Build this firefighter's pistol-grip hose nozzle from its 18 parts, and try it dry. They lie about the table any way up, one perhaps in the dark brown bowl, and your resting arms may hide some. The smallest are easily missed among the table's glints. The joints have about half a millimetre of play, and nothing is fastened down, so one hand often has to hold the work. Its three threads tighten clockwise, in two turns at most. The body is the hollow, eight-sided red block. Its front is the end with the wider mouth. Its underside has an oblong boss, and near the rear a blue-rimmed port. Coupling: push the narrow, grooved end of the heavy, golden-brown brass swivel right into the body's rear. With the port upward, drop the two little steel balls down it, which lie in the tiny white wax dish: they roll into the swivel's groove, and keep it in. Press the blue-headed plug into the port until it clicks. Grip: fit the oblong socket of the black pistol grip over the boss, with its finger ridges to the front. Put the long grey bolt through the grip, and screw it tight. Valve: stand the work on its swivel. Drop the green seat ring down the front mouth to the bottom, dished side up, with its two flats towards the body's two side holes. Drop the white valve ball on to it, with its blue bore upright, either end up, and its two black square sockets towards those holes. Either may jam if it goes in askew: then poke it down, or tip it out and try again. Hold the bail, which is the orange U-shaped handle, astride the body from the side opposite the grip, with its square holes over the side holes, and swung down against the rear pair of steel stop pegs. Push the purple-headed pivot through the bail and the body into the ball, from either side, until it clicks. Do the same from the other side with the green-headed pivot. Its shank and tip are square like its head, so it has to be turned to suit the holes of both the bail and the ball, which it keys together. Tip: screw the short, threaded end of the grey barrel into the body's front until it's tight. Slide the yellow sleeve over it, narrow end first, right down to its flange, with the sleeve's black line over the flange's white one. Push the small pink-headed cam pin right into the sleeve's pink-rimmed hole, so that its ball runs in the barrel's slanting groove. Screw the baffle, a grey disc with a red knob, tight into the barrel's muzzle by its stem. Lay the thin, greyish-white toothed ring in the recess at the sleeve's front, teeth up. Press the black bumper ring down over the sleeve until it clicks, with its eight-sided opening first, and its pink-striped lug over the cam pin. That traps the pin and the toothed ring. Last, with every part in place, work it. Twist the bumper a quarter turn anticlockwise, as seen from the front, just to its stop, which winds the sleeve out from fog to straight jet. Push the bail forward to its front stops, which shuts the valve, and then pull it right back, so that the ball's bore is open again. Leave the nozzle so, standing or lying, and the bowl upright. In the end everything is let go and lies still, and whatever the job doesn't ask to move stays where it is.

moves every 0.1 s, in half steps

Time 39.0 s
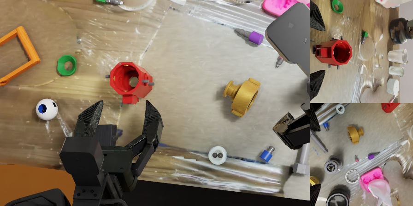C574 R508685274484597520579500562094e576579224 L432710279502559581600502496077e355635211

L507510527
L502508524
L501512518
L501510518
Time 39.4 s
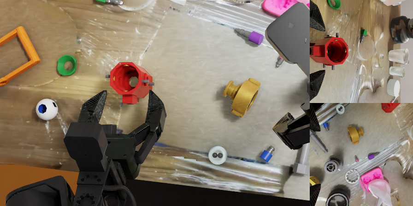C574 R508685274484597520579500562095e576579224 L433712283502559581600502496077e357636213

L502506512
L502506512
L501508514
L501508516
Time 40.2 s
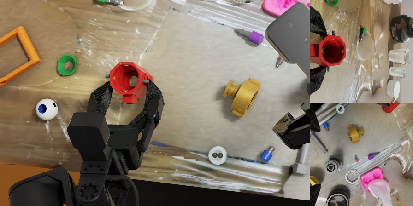C574 R508685274484597520579500562095e576579224 L433714287502559581600501496062e358637214

L500500502500500500460
L500500502500500500460
L500500502500500500460
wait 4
L500474502
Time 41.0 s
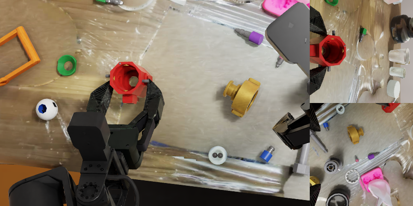C574 R508685274484597520579500562094e576579224 L433714287502559581600501497062e358636214

L500450502498498498490
L505452507490490490490
L510468512483482483490
L509480517480478479490
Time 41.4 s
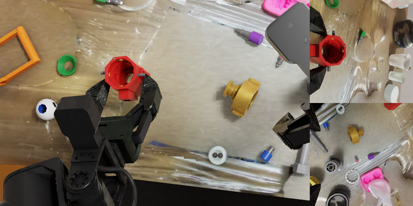C574 R508685274484597520579500562095e576579224 L434707288500567574600494506062e356636215

L511486514478478480490
L508492511478478480490
L510492510478478480490
L506494511478478480490
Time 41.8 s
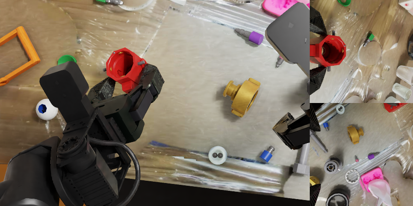C574 R508685274484597520579500562095e576579224 L436707289500579562596482523062e359637215

L508496511478478480490e518506488
L506496511480478479490e520508488
L505498505478478480490
L503500506478478482490
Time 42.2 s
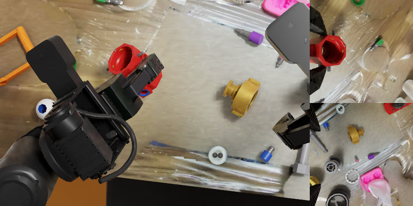C574 R508685274484597520579500562095e576579224 L437707290503588548588474541062e362638214

L504498509478476480490
L504498509478476480490
L502498512478476482490
L506500509478478482490
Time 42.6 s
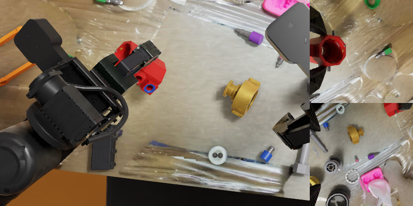C574 R508685274484597520579500562095e576579224 L439707291510594533576471559062e366640215

L504500511478478480490
L502502510478478480490
L500502512478476482490
L502502510478476482490
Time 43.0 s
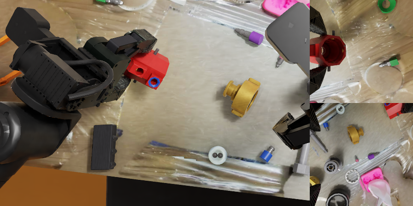C574 R508685274484597520579500562095e576579224 L440708292520596520561472574062e369640216

L504502511478478482490
L502504510478478482490
L502504510478478482490e497500525
L504506509476478482490e489498530
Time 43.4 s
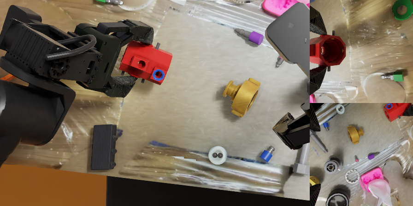C574 R508685274484597520579500562095e576579224 L442709293531595507545479587062e371641219

L501506514479478484490
L503506514478478482490
L504508511476478480490e494498523
L504512511476476482490e489496528
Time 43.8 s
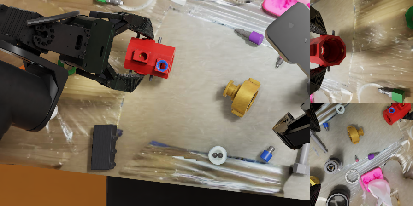C574 R508685274484597520579500562095e576579224 L444710294544590497528489595062e371641223

L501514514479478484490
L501510508488488490490
L499508508493492495490
L505508505493494493490e484494523
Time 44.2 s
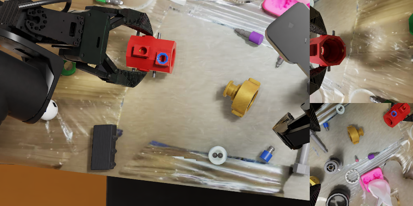C574 R508685274484597520579500562094e576579224 L445712295552585493519497598062e371641226

L505512507490492492490e478492526
L497516507491492496490
L501514506491492494490
L503510504495494495490
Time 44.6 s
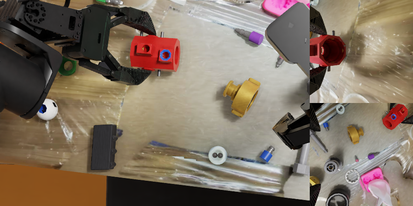C574 R508685274484597520579500562094e576579224 L445715296556582490514502599062e369641229

L499502504e490496510
L502498500e487496508
hold
hold
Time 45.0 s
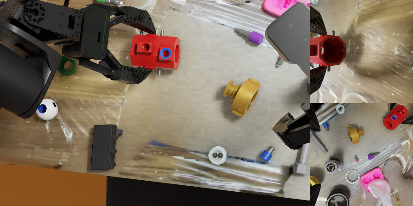C574 R508685274484597520579500562094e576579224 L445715297557582491512502599062e368640230

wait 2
L501502506502502500490
L504506509506502497490
L501508506
L498510498
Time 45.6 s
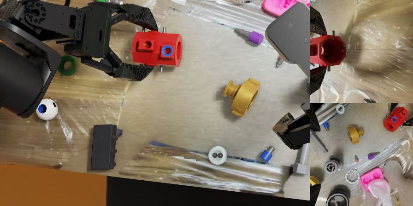C574 R508685274484597520579500562094e576579224 L446716298558581493513499599062e368640231

L498510498
L500510498e491496508
L502506498e491496508
L496504499
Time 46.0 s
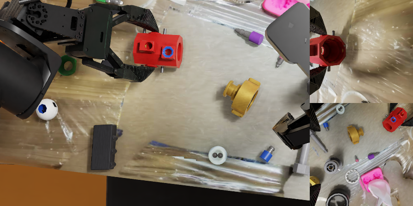C574 R508685274484597520579500562094e575579225 L446717298558581493513500599062e367640231

hold
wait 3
R474508501501488508492
R449518501501478518492
R442538494500472524490
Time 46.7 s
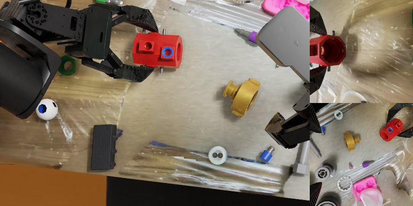C574 R502687275474594520571505570089e575582225 L446717298558581492513500599062e367639232

R452552495500472524493
R459564487498476521495
R459566489497480519500
R462558491497482517500
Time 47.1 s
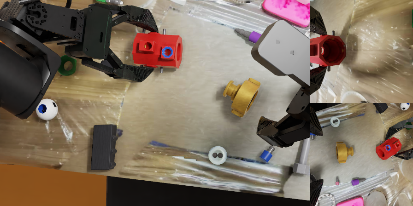C574 R493698274457589513556515582082e573589224 L446717298558581492513500599062e367639232

R471550495498490511500
R477542498499496506500
R479534498499496504500
R483528497
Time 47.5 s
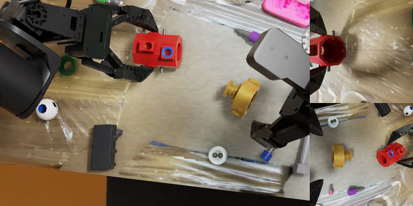C574 R490706274453588511552517584082e570597224 L446717298558581492513500599062e366639232

R486520501500498502500
R488516502
R490514502500498502500
R490514502
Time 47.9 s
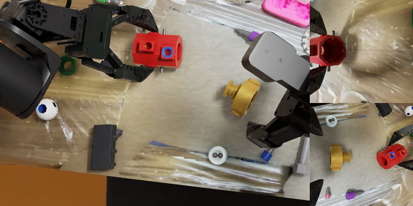C574 R488709274452587510550518584082e569600224 L446717298558581492513500599062e366639232

R490514502500498502500
R490514502
R494508501
R496502503
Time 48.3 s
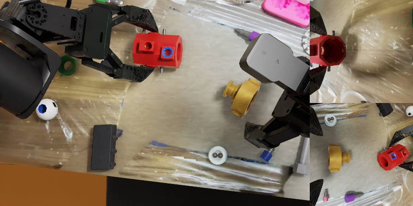C574 R487711274451587510550518585082e568602225 L446717298558581492513500599062e366639232

hold
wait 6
R489512504
R481522508502498502500
R479518506
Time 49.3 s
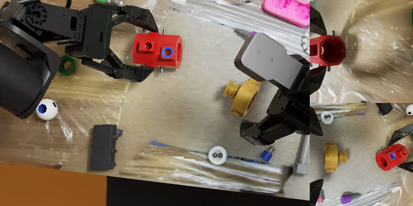C574 R484714275451586511549517585082e566605225 L446717298558581492513500599062e366639232

R485516505
R487516505
R490516502
R494508501
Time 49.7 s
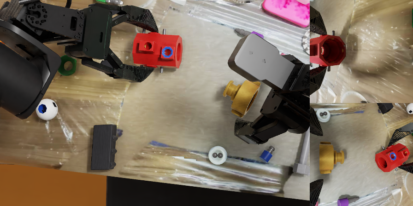C574 R482717275451586511549517586082e564608226 L446717298558581492513500599062e366639232

R494508503
R492510503
R492512501
R492512501
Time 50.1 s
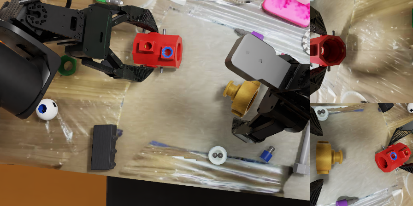C574 R481719276451586511549517586082e563609226 L446717298558581492513500599062e366639232

R494508501500500500460
R496502501500500500460
R500500500500500500460
R500500500500500500460
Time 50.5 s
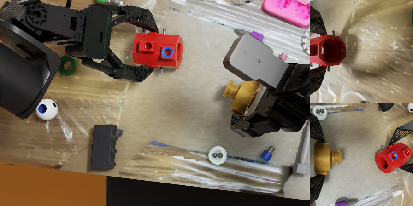C574 R480719276451586510549518586066e562610226 L446717298558581492513500599062e366639232

R500500500500500500460
R500500500500500500460
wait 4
R500476500
R500454502
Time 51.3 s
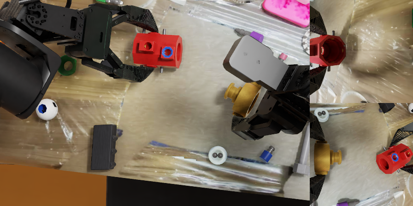C574 R481717275451587509549518585066e563610227 L446717298558581492513500599062e366639232

R485446531506488499490
R474454556512478498490
R463478564516472499490
R463498554516468499490
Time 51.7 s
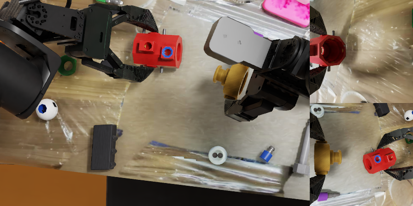C574 R477712283452587508535511593066e561610232 L446717298558581492513500599062e366639232

R464518547514468497490
R462520548514470497490
R470510536510482498490
R470506526504490499490
